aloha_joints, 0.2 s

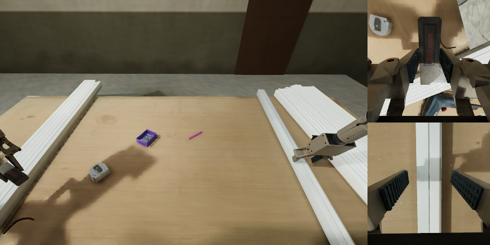R joints 33 65 99 69 -27 24 4, 593 -463 54, 35 -2 -94, -7 -100 -1, 62. L joints -64 47 40 -96 -129 87 77, 445 454 191, -4 -6 -100, -90 44 1, 29. Base. Camera 169 -2 586, 77 -1 -63, 0 -100 0
[-1.110, 0.824, 0.695, -1.680, -2.260, 1.519, 1.347, 0.38, 0.580, 1.137, 1.731, 1.202, -0.474, 0.425, 0.077, 0.81, 0.000, 0.000, 0.000]

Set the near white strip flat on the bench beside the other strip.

[-1.110, 0.824, 0.695, -1.680, -2.260, 1.519, 1.347, 0.00, 0.562, 1.137, 1.732, 1.201, -0.474, 0.409, 0.077, 0.82, 0.000, 0.000, 0.000]
